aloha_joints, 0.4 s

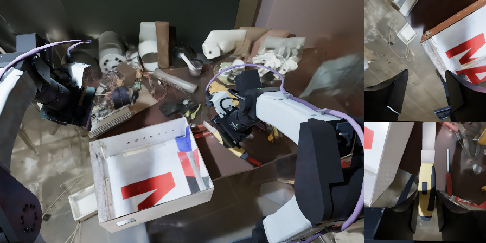R joints -8 92 55 -37 -16 -35, 304 -236 156, 31 23 -92, 50 -86 -5, 30. L joints -3 109 102 -64 8 23, 406 184 268, 32 -17 -93, -47 -88 0, 68. Camera -10 -3 797, 54 -14 -83, -26 -97 0
[-0.060, 1.903, 1.782, -1.112, 0.143, 0.404, 0.79, -0.141, 1.600, 0.964, -0.642, -0.278, -0.617, 0.35]

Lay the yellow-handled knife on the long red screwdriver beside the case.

[-0.106, 2.110, 1.945, -1.072, 0.206, 0.529, 0.78, -0.174, 1.694, 0.816, -0.362, -0.253, -0.603, 0.00]
